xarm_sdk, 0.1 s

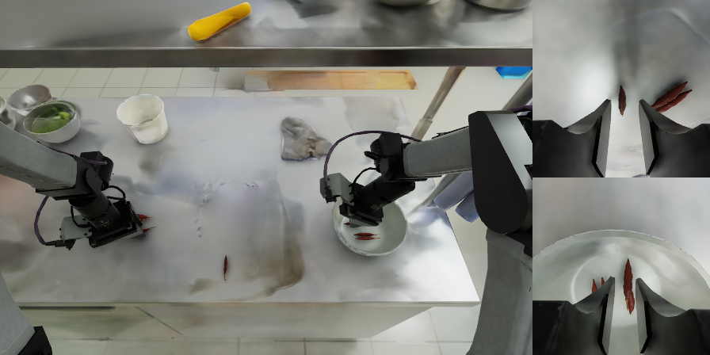R 376 -214 40, 2 46 -89, 100 -2 1, 21. L 325 324 16, 0 0 -100, 88 48 0, 28. Camera 23 -28 700, 58 4 -82, 7 -100 -1
right.set_servo_cartesian([375.5, -214.0, 40.0, 179.3, -27.3, 89.1])
right.set_gripper_position(207)
left.set_servo_cartesian([325.4, 324.0, 16.1, -180.0, 0.0, 118.6])
left.set_gripper_position(278)

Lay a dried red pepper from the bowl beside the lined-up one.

right.set_servo_cartesian([377.8, -215.3, 40.1, 178.8, -26.9, 89.1])
right.set_gripper_position(209)
left.set_servo_cartesian([325.4, 324.0, 16.0, -180.0, 0.0, 118.6])
left.set_gripper_position(286)
